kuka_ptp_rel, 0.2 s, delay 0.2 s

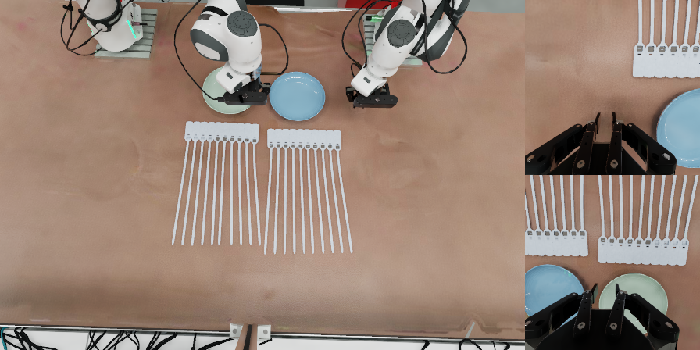R joints 39 25 20 -121 -12 144 67, 290 -20 80, -2 3 -100, -1 -100 -3, 40. L joints -20 -1 -12 -169 -4 167 -29, 269 359 41, -1 0 -100, -1 -100 0, 27. Camera 860 20 1022, -31 1 -95, -2 100 1

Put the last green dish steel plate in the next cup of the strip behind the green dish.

R: PTP_REL {A1 2.49, A2 2.56, A3 -0.17, A4 3.92, A5 -0.26, A6 -1.67, A7 1.67}
R: GRIP(39.7)
L: GRIP(26.8)
